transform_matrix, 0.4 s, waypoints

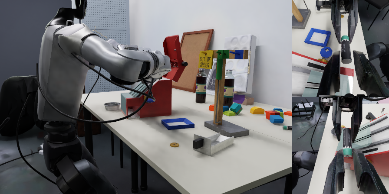R 238 -23 161, -4 94 -34, 100 4 -1, 14. L 236 14 167, -3 -85 -53, -100 1 5, 19. Camera -95 -803 259, 42 89 -19, 91 -42 -1
right matrix: 0.001 0.999 -0.042 0.238 0.340 0.039 0.940 -0.023 0.940 -0.015 -0.340 0.161; gripper: 0.014
left matrix: 0.038 -0.999 -0.032 0.236 -0.533 0.007 -0.846 0.014 0.846 0.049 -0.532 0.167; gripper: 0.019

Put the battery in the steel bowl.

right matrix: 0.000 0.999 -0.043 0.238 0.339 0.040 0.940 -0.023 0.941 -0.014 -0.339 0.161; gripper: 0.000
left matrix: 0.032 -0.999 -0.027 0.238 -0.537 0.006 -0.843 0.014 0.843 0.041 -0.537 0.167; gripper: 0.000
